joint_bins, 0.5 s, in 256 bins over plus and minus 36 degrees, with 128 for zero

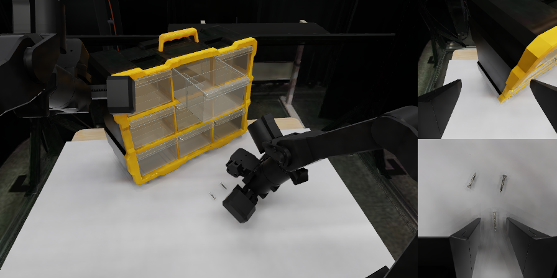R joints 20 93 46 -17 -14 -26, 311 -73 19, 31 37 -88, 75 -66 -1, 31. L joints -1 69 73 -44 -1 0, 351 225 272, 77 0 -64, -1 -100 -1, 85. Camera -106 40 538, 78 -7 -62, -8 -100 0

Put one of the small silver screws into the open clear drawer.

128 131 127 133 128 128 90 128 128 128 128 128 128 253
